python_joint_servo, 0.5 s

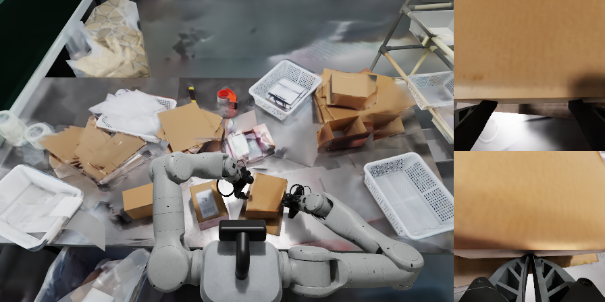R joints -69 -7 39 -117 29 21 24, 375 -213 85, 41 43 -80, 90 -35 27, 4. L joints 162 82 -123 -84 -77 0 -26, 428 -59 91, 1 -48 -88, -96 23 -14, 82. Camera -149 24 1281, 56 2 -83, 2 -100 -1
right.servo_j([-1.205, -0.120, 0.683, -2.046, 0.511, 0.371, 0.425])
right.gripper.move(0.004)
left.servo_j([2.822, 1.436, -2.154, -1.471, -1.345, -0.007, -0.445])
left.gripper.move(0.082)

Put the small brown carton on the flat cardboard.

right.servo_j([-1.209, -0.143, 0.677, -2.041, 0.509, 0.334, 0.427])
left.servo_j([2.824, 1.484, -2.122, -1.464, -1.392, -0.068, -0.433])
